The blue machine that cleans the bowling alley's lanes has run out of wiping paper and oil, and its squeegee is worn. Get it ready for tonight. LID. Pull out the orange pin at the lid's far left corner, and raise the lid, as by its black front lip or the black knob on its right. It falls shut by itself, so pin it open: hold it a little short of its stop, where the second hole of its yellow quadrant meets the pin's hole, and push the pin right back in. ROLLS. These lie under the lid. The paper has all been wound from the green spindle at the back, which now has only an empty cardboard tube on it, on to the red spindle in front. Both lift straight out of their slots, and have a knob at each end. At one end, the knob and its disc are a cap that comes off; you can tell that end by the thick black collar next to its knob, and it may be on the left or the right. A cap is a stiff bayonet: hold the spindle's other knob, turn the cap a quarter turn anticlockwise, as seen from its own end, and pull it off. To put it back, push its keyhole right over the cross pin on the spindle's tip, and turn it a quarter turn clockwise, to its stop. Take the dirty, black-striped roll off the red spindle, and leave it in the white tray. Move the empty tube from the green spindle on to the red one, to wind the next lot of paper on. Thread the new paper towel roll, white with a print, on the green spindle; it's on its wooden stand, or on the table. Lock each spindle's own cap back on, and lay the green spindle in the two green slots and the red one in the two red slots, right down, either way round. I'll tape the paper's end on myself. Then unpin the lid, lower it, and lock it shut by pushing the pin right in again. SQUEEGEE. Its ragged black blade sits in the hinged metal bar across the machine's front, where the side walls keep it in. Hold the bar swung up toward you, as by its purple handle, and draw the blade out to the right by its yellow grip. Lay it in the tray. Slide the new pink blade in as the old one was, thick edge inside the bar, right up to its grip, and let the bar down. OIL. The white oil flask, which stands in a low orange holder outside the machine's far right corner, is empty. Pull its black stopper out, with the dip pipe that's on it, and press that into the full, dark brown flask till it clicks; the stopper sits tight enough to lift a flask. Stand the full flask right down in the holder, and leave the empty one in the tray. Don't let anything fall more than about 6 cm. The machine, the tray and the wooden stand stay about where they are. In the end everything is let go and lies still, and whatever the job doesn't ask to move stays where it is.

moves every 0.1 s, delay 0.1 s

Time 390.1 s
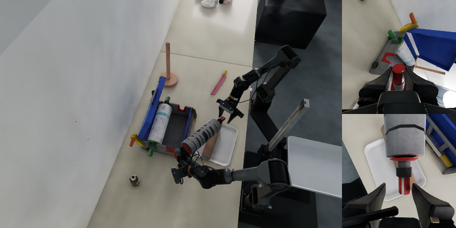C558 R574782420480589460431516570053 L507761359454559567475419554023

R503496493482494487500 L507498505512505508490
R504496493482494486500 L507498506512505507490
R503496494487496491500 L507500506510504504490
R503496494492498495500 L506500506507503500490
